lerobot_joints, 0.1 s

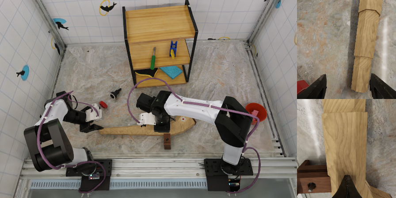R joints 61 104 77 -62 1 -27, 167 -22 78, 3 -2 -100, 100 -4 4, 0. L joints 19 78 40 -60 38 105, 193 263 76, 11 -62 -78, -99 -15 -3, 53. Camera -179 5 951, 49 3 -87, 0 -100 -4
{"right_j1.pos": 61.0, "right_j2.pos": 104.0, "right_j3.pos": 76.7, "right_j4.pos": -62.5, "right_j5.pos": 1.4, "right_j6.pos": -27.3, "right_grip.pos": 0, "left_j1.pos": 19.0, "left_j2.pos": 78.2, "left_j3.pos": 40.2, "left_j4.pos": -59.9, "left_j5.pos": 38.1, "left_j6.pos": 104.7, "left_grip.pos": 56}

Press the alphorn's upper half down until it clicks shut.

{"right_j1.pos": 60.9, "right_j2.pos": 105.0, "right_j3.pos": 74.3, "right_j4.pos": -60.7, "right_j5.pos": 1.3, "right_j6.pos": -27.4, "right_grip.pos": 0, "left_j1.pos": 26.7, "left_j2.pos": 80.6, "left_j3.pos": 43.7, "left_j4.pos": -63.5, "left_j5.pos": 40.0, "left_j6.pos": 107.7, "left_grip.pos": 57}
